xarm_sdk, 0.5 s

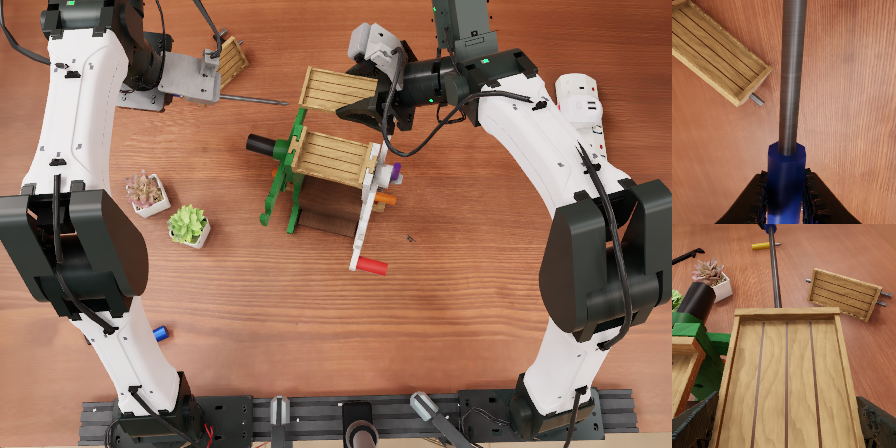R 432 -4 185, 18 84 -51, 97 -23 -4, 62. L 468 269 156, 26 1 -97, -96 14 -25, 15. Camera 27 19 880, 30 0 -95, -3 -100 -1
right.set_servo_cartesian([432.2, -3.9, 185.4, -176.0, -59.6, 73.4])
right.set_gripper_position(576)
left.set_servo_cartesian([467.9, 269.1, 156.2, -165.2, 2.9, -97.5])
left.set_gripper_position(136)

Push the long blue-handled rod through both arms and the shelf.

right.set_servo_cartesian([433.8, -13.2, 195.2, -178.1, -58.8, 72.6])
right.set_gripper_position(194)
left.set_servo_cartesian([468.0, 269.1, 156.3, -165.3, 2.9, -97.5])
left.set_gripper_position(0)
